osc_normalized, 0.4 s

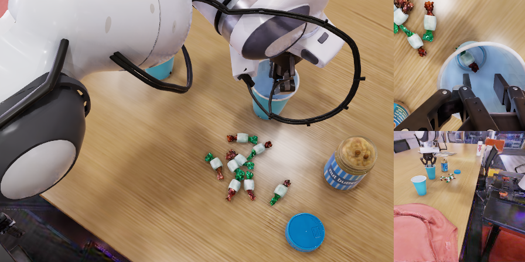R 759 -85 103, 2 0 -100, 67 74 1, 34. Camera 299 -316 921, 30 30 -91, 70 -72 0

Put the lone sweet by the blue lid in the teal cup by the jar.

[-0.166, -0.176, 0.217, 0.000, 0.002, 0.171, 0.22]
